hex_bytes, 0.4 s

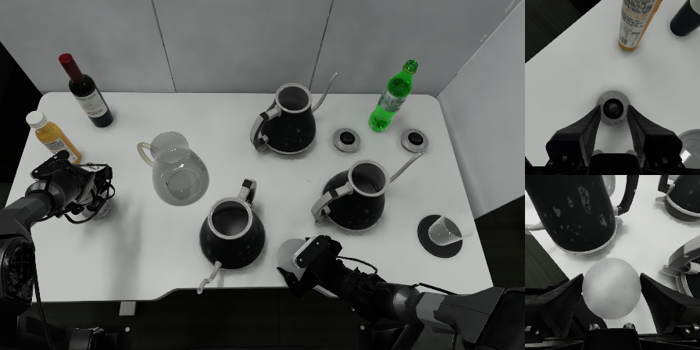R 109 793 191, -51 70 49, 70 0 72, 89. L -385 783 329, -28 92 26, 66 -1 76, 43. Camera 850, 4 89 45, 100 -4 0

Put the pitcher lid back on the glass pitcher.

87F80E7888008008008458058097F97F280B81091D
